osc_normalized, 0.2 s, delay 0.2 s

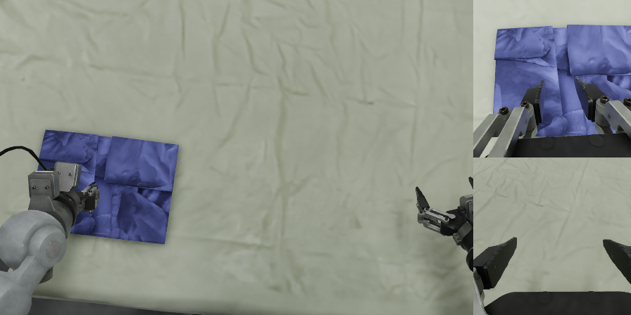R 422 -332 148, 78 22 -58, 27 -96 1, 100. L 374 343 90, 45 1 -89, 3 -100 1, 35. Camera 145 28 1304, 25 2 -97, 8 -100 0

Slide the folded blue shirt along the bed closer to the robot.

[0.000, 0.000, 0.000, 0.000, 0.000, 0.000, -1.00, -0.007, -0.007, -0.008, 0.000, 0.005, -0.003, 0.32]
